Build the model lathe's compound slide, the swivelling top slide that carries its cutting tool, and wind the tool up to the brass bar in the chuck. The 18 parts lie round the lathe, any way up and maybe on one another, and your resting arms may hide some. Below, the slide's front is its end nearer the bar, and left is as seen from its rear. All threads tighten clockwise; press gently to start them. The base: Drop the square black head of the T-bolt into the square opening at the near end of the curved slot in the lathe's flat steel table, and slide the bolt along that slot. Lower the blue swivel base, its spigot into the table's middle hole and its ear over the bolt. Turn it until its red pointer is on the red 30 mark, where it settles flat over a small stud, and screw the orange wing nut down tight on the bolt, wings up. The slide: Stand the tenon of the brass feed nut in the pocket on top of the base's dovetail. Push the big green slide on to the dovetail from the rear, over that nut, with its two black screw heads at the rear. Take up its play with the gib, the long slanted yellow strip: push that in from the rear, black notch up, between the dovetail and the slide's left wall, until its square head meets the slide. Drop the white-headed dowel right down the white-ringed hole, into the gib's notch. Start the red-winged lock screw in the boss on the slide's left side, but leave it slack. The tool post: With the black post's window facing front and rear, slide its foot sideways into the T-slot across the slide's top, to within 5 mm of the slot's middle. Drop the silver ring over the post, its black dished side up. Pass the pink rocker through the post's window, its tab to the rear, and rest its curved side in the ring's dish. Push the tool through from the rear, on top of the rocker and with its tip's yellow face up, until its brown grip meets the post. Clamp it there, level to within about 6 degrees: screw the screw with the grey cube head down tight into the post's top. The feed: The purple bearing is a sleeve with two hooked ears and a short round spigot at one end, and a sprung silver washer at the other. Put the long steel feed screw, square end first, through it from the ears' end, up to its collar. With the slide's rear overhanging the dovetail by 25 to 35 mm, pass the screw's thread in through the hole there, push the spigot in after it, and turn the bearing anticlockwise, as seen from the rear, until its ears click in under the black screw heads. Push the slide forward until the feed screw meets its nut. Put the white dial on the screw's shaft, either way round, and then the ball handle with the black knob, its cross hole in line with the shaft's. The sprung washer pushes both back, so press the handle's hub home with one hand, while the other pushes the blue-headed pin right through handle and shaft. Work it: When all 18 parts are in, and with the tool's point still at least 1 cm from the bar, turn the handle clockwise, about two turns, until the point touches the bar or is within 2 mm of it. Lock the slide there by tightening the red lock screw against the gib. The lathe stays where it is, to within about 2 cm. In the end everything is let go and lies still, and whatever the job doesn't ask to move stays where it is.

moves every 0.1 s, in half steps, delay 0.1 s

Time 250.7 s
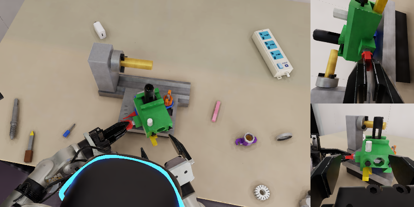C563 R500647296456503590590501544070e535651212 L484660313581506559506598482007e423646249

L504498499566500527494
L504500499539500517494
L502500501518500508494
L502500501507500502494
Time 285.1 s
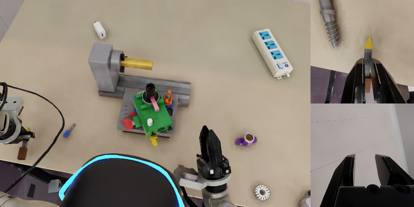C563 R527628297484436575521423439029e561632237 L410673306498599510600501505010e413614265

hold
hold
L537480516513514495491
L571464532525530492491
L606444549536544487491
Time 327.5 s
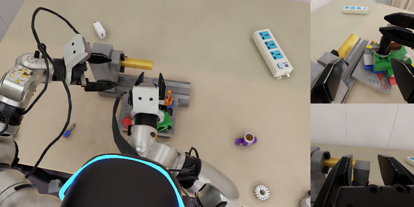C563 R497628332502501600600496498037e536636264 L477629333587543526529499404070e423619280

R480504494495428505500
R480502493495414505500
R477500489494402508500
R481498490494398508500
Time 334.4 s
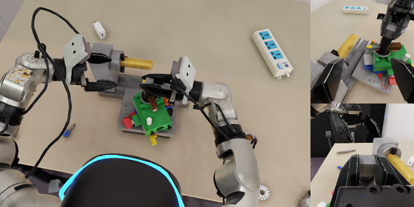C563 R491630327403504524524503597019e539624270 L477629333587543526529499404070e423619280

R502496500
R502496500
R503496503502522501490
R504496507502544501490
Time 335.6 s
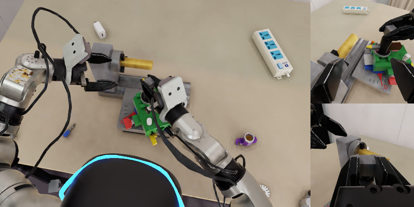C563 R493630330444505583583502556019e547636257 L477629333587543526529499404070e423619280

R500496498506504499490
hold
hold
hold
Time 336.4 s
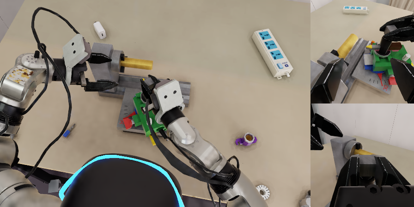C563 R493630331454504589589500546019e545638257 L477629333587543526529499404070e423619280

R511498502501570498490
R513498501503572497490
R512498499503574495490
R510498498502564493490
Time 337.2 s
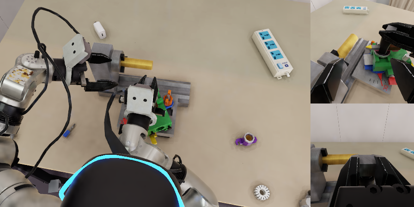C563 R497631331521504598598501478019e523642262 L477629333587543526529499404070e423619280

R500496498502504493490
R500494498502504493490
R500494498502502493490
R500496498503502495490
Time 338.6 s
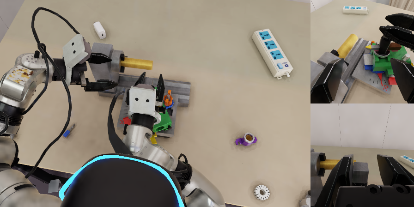C563 R499627331515498599599496485036e528642262 L477629333587543526529499404070e423619280

R479518497489434505500
R479516497489426507500
R480516493489412507500
R477514491490402509500
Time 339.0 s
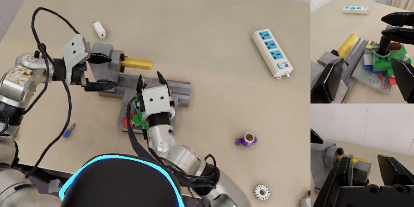C563 R496628331477500597597494523037e540639260 L477629333587543526529499404070e423619280

R483512490489398507500
R487506487490396509500
R497502486490402509500
R505502486490406509500
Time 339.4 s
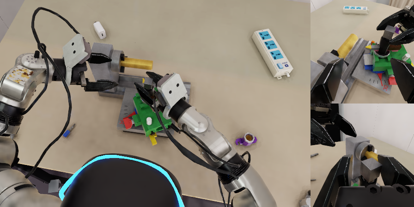C563 R490630329425505566565495576037e547632260 L477629333587543526529499404070e423619280

R512504489490426509500
R519506491490444509500
R521508495490470509500
R520504497492488508500
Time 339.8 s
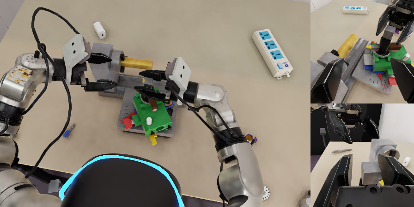C563 R488630327404507526526498596037e541626269 L477629333587543526529499404070e423619280

R520500497496498509479
R512492497498500509479
R510492500498500509487
R510492498496500509500
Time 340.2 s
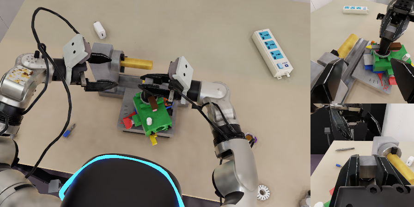C563 R490631327403507524524500597020e538625270 L477629333587543526529499404070e423619280

R510494500496500509500
R508494500498500507500
R506496501499500504481
R504496501500502502481
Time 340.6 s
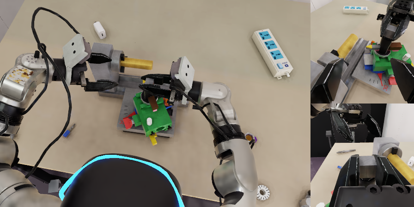C563 R490631327403504523523502597020e538625270 L477629333587543526529499404070e423619280

R504496501502502500482
R504496501
R504496501
R505496503502522500490
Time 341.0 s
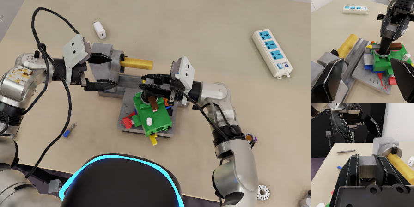C563 R490631327403504524524503597019e540626268 L477629333587543526529499404070e423619280

R506496507502544500490
R506496507502562500490
R506498509502570500490
R506498509502574500479e517546453
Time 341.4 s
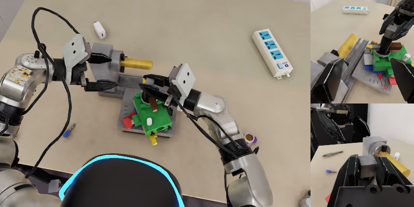C563 R491631329415503553553501585023e546631262 L477629333587543526529499404070e423619280

R506498509501574498478e496546466
R506496507501564496477
R505496503503556495477
R502496501503534497476
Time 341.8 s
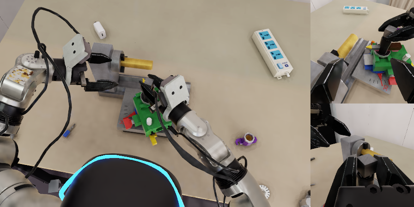C563 R493631330439504579579502561025e547637257 L477629333587543526529499404070e423619280

R500496500503516497490
R498496499504504499490
hold
R498496499
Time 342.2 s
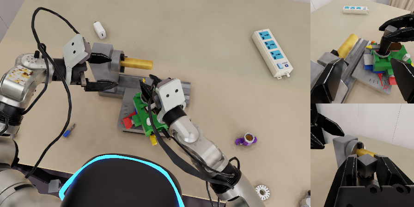C563 R493631330447505585585502553025e545638256 L477629333587543526529499404070e423619280

R498496499
hold
hold
hold
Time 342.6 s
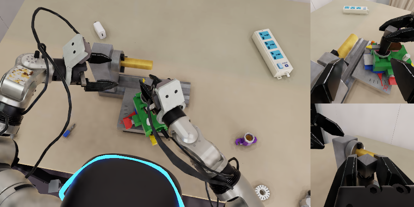C563 R493631330448504585585501552025e545638256 L477629333587543526529499404070e423619280

hold
R498498500502500500518 L467518489498482500468
R498498500502500500518 L432538481495464503468
R515500476500498498515 L406546467494448501480
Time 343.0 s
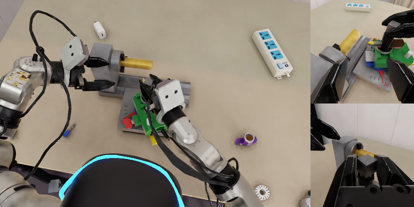C563 R493630330448503585585500552033e546638255 L473632332584546531536498407049e420620276

R534510453497498495500 L403534466500444498500
R552516444495488479509 L397528465503440497500
R556518452498476466509 L395520474508440498500
R564528466496464450506 L389522475506438501500
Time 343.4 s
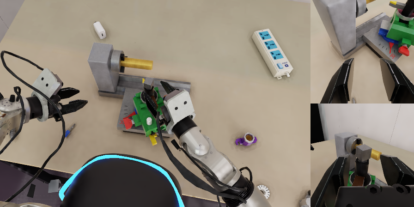C563 R499631323445507583583492555047e552636250 L453646325566552554567493426038e411622257

R564534474495460444500 L385530474504438501500
R570536483496460439500 L380542471501436504500
R572538485497460437500 L377552468498436507500
R576544482495460435500 L375556466496436507500
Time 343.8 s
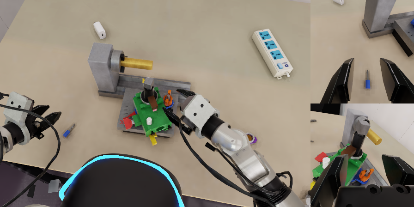C563 R509636318431529567559469574050e561626246 L432653320541552575590492456038e411627241

R578542483497462435500 L374560462494436508500
R582542482497462435500 L371564459491436506500
R585542484497462435500 L368568455489434507500
R587542483497462435500 L385560458489444507500
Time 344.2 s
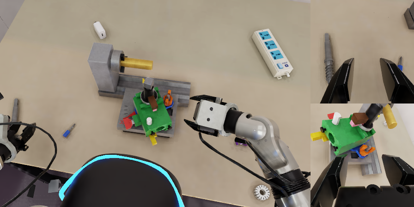C563 R520642314432555548522453586050e563619247 L411663314509554583600493493038e415632232

R588542483497464435500 L402554462489452507500
R588540481497464435500 L443532475493472506500e511516495
R588538481497464435500 L471520482495486503500
R588538481497462435500 L489508486495496503500
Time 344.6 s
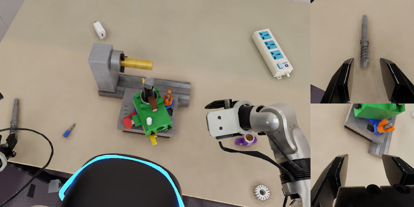C563 R533649310448579532480452586050e562615250 L397670310487557581598496519038e417635231

R588538481497462435500 L493506487495500503500
R588536479497462435500 L495506489
R588534479499464434500 L496506491
R586534480499464434500 L496504493
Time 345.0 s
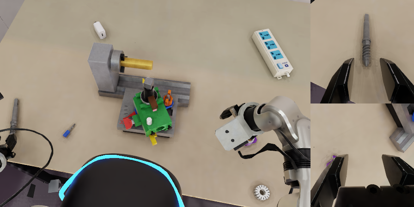C563 R547655307476595522443468575050e560613254 L397671309486558581598496519038e417636230

R586532482499462434500 L499502494
R580526483498468441500
R574522484500472447500
R547512491500486467500
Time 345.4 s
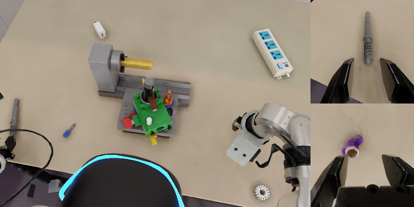C563 R558661304506598519418494557050e560612254 L396671309486558580598497519038e417636230

R528506495501496485500
R514502499
R512500497500508500500
R512500497500508500500
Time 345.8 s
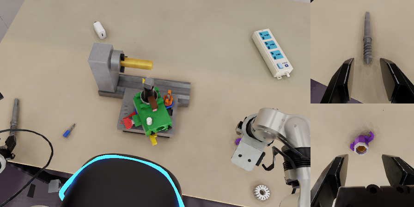C563 R562662303514597520414502551050e561612254 L396671309486558580598497519038e417635230

R512498499500508500500
R510500500500506500500
R508500498
hold
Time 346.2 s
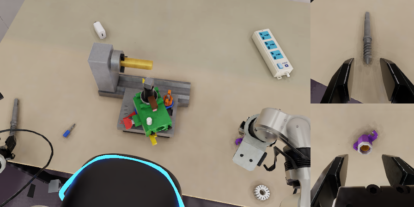C563 R563662303515597519415503553050e561612254 L396671309486558580598497519038e417635230

hold
hold
hold
R500524508502500501500 L498516517506502501500
R499548515507502504500 L496532534511506502500
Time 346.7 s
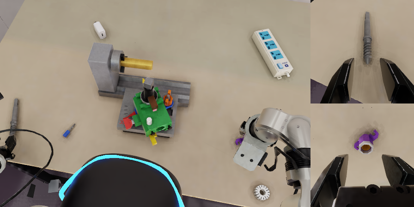C563 R563662303515597520416502554050e561612254 L396671309486558580598497519038e418636231

R506554515507502502500 L493542541511506502500
R510542514506502501500 L494544534507504502500
R508534515 L496536528
R509538510 L498530525
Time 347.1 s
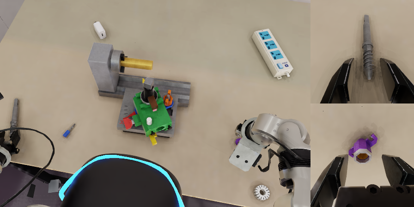C563 R563670305512597523416498554050e560615255 L395676316488553584599496516038e419640236

R507526504 L497524523
R508514498 L498520525
R503504497 L499518515
R501504498 L503518503
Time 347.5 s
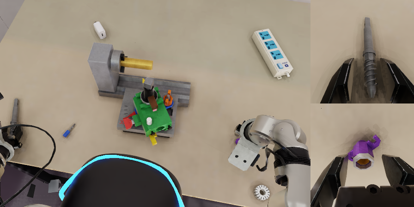C563 R564674306513596523416498555050e558617256 L394678321488551585599497516038e419642241

R502502500500500498460 L505518495496502499462
R501502498498500499460 L507516494495502497462
R500502498498500499463 L509516496495502497477
R500502498498500500473 L509516496495502497483
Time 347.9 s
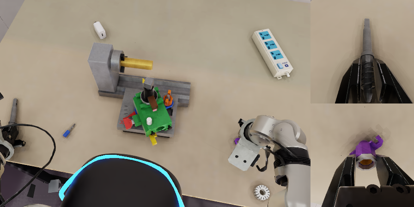C563 R564674306513596523416498555028e558617256 L394679321487550586599498516018e419642242

R498502499500500500473 L509516496495502497483
R500502500500500500473 L507514496495502497483
L505512495
L503512495
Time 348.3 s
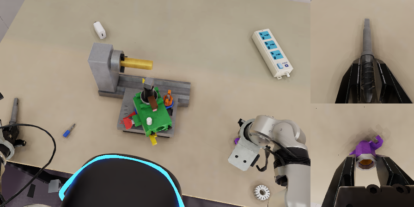C563 R564674306513596523416498555028e558617256 L394679322488550586599498515018e419642242

R500484498 L502494493
R498466499 L501476494
R498454500 L505462497
R494446508 L499448502
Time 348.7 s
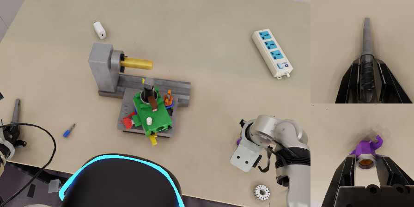C563 R565672305515597521416501555028e559616256 L395679320490554584599497514017e419641242

R494462510 L496452509508498500485
R496476507 L494456516511498504485
R496486509 L493460520514498505485
R496488509 L492464518514498505490
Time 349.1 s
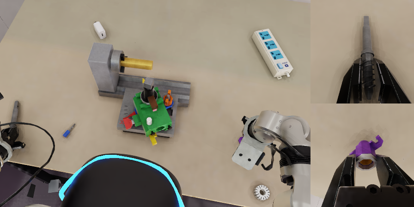C563 R565668305515597521416501555028e559614255 L396677318490558581599496515016e418639240

R496488509 L492464518514500505490
R496488509 L492464518514500505490
R496490509 L495472514511500504490
R499492506 L496482509509500502490
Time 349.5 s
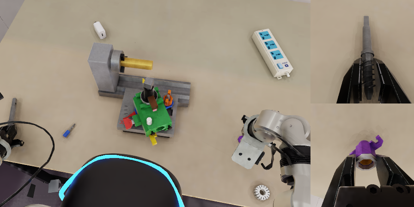C563 R564667306514597522416500554028e559614255 L395675319489555583599497515016e417639240

R500496502 L497490505
hold
hold
hold
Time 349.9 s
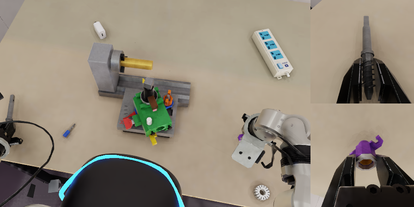C563 R564666306514596523416499555028e560614255 L395673320488552584599497515016e417639240

hold
R486494495506512517490 L534488496508522506490
R473488492515526536490 L570474493515544513490
R459480491522538550490 L603460492523562519490
R448474496526542556490 L613458491524568523490
R444470499525544560490 L617454491526570525490
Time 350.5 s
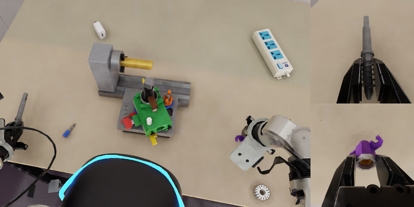C563 R561665304500596529428480567028e563614249 L406668319507545589600503491016e417638236

R445468501523546560490 L617456489526572525490
R445466501519546561490 L616456485526572523490
R447464500515546562490 L613460483526572523490
R446464498507546564490 L613462481526570523490
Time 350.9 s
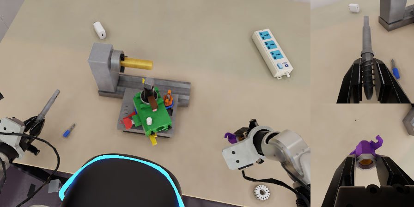C563 R552661302478588542461453579028e566615239 L426659318540533586586520453016e417636234

R450466498501546566490 L612464479524570523490
R452468495493544565490 L614460479526570523490
R453468493489542566490 L612462479524570523490
R453468493483540566490e499510480 L610464478524570521490
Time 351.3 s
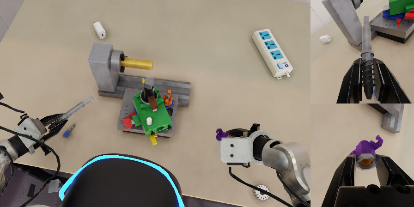C563 R544656301460577549504448585028e567615233 L445652315568529567555540427016e415635238

R453470491478536565490e500514482 L610466478524568521490
R453468491475532566490 L607468476524568521490
R454468488470528565490 L607470476522568522490
R454470486464524566490 L606472477520568522490
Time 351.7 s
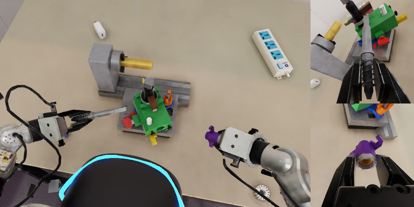C563 R536652299444566550539468586028e567616230 L465644311587530538515558420016e414634250

R454472486462520565490 L605474475520566522490
R453474484458514564490 L593480478517560521490
R451472485456510564490 L580486481513552520490
R453472484453504563490 L547498489503530514490
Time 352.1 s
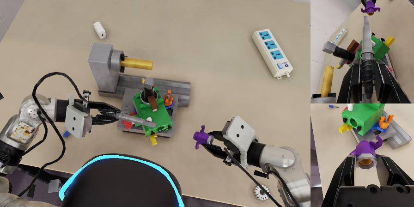C563 R528647297427553544554506584028e566617231 L483637308592538507476569432016e417632266

R455472484451500563490 L521508495498512507490
R455472482449496562490 L504510501
R454476480446492560490 L503502503
R459480483453490552490 L503500503
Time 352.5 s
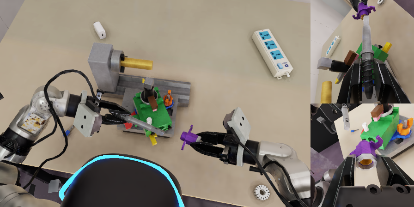C563 R520642295411534531545547576028e565620236 L486637306590543498467569435016e420631271

R466482486458490547490 L503500503
R481490490474494529490 L503500503
R490496494487498513490 L503498503
R497498497 L502498501
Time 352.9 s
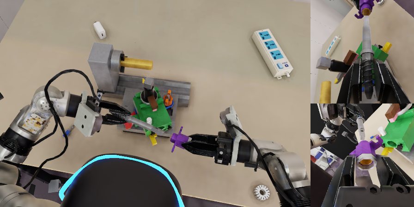C563 R514639293404518522528570565028e564623240 L487638306591542498467568435016e420632271

hold
hold
hold
hold
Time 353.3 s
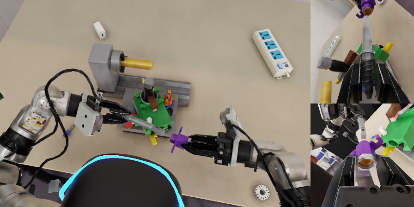C563 R514639293404517522527571564028e564623240 L487637306591542499467568435016e421631272

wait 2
L501502498479500507490
L505506495459500516490
L506506490439498521490
L504510489432496525490
L501512487430496525490
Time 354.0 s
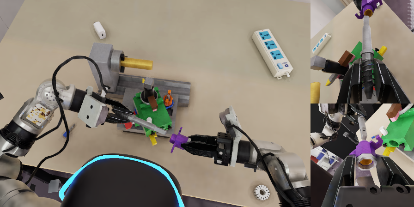C563 R514639293404517522527571564028e564623239 L488638306587549489462550422016e422629275

L503512487430498525490
L501512487433498522490
L502512489439498521490
L498508492460498514490
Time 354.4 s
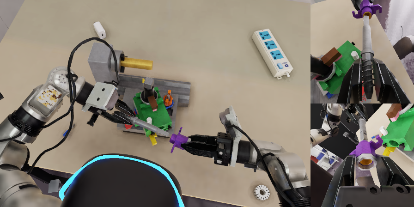C563 R514639292404517522527571564028e564623239 L489639304579553469459508409016e426625281

L499504494479498507490e502486508
L499500496492500502490e496488501
L500496498
L501494498
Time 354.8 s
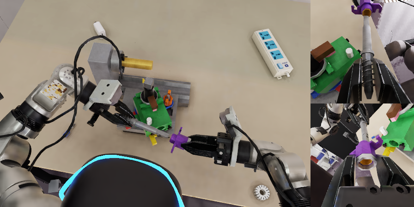C563 R514639293404517522527571564028e564623239 L489640304577553465460498408016e427623283

L500494500
L500494500
L500496502
L500496500
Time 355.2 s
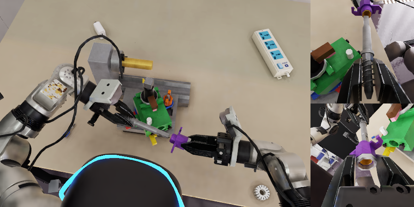C563 R514639293404517522527571564028e564623239 L489640304578553465460498408016e427623283

hold
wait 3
L501500498
L504500493501498498490
L506500492
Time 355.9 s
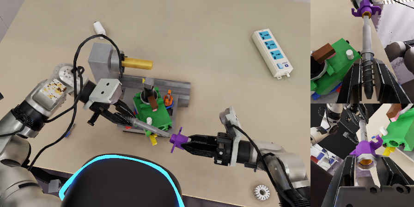C563 R514639293404517522527571564028e564623239 L489639303578552465460499408016e427623283

L507500494
L508500498
L508502498
L511502495e499490502
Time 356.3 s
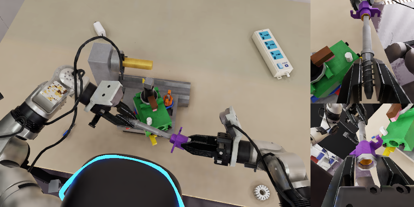C563 R514639293404517522527571564028e564623239 L490639303578552466460500408016e426623282

L515502492e501490504
L515502492
L511502493
L505502497
